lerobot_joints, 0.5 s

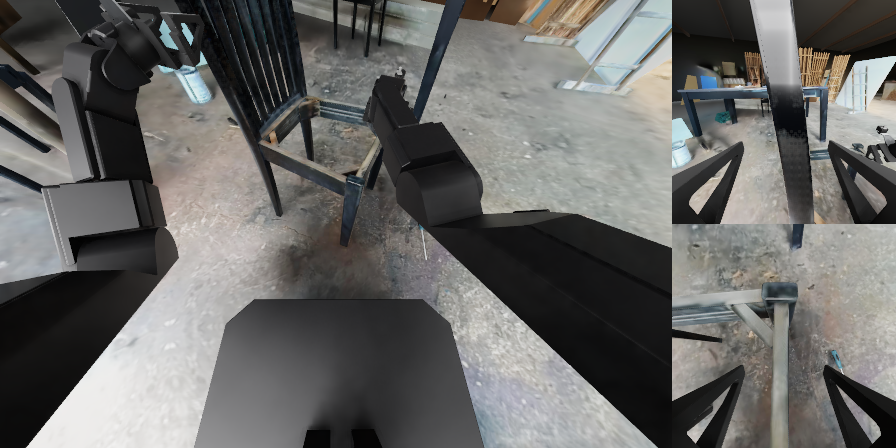R joints -60 -8 11 -33 -3 -36 59, 821 -155 440, 54 -24 -81, -40 -92 0, 90. L joints 42 -26 6 78 38 -30 -30, 739 324 688, 91 -38 15, -39 -92 -1, 99. Torso joints 300. Base. Camera 218 23 808, 50 -2 -86, 0 -100 2
{"right_j1.pos": -60.3, "right_j2.pos": -8.0, "right_j3.pos": 11.2, "right_j4.pos": -33.5, "right_j5.pos": -2.8, "right_j6.pos": -36.3, "right_j7.pos": 58.6, "right_grip.pos": 90, "left_j1.pos": 41.6, "left_j2.pos": -25.9, "left_j3.pos": 6.3, "left_j4.pos": 77.7, "left_j5.pos": 38.2, "left_j6.pos": -29.9, "left_j7.pos": -29.5, "left_grip.pos": 99, "t1.pos": 300.0, "forward.pos": 0.0, "left.pos": 0.0, "turn_left.pos": 0.0}

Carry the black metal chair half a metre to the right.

{"right_j1.pos": -60.3, "right_j2.pos": -8.2, "right_j3.pos": 9.9, "right_j4.pos": -29.6, "right_j5.pos": -4.1, "right_j6.pos": -35.6, "right_j7.pos": 54.3, "right_grip.pos": 90, "left_j1.pos": 45.3, "left_j2.pos": -24.3, "left_j3.pos": 4.3, "left_j4.pos": 73.1, "left_j5.pos": 36.1, "left_j6.pos": -29.8, "left_j7.pos": -27.7, "left_grip.pos": 99, "t1.pos": 300.0, "forward.pos": 0.0, "left.pos": 0.0, "turn_left.pos": 0.0}
